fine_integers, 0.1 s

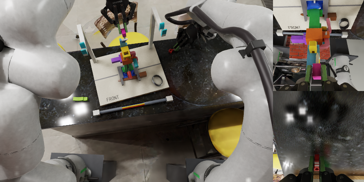R 632 -180 20, -19 47 -86, -93 -37 0, 7. L 543 84 286, -59 -17 -79, 30 -95 -2, 14. Camera 75 5 917, 32 2 -95, 4 -100 -1
63229,-18000,1962,-22972,15680,6211,713,54288,8388,28627,28612,4576,-9906,1441

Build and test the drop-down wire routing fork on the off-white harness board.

63228,-18000,1962,-22972,15691,6185,12,53513,8907,28760,28866,4528,-9791,27
